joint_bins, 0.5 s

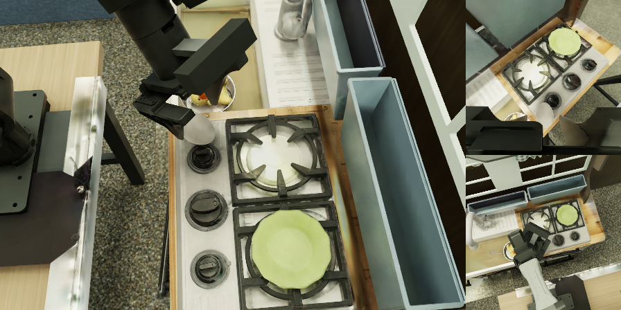R joints 11 80 44 -34 25 50, 267 10 51, 39 -36 -85, -68 -73 -1, 69. Camera 303 -299 524, 2 45 -89, 100 -8 -1

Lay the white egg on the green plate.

124 141 129 136 128 126 237
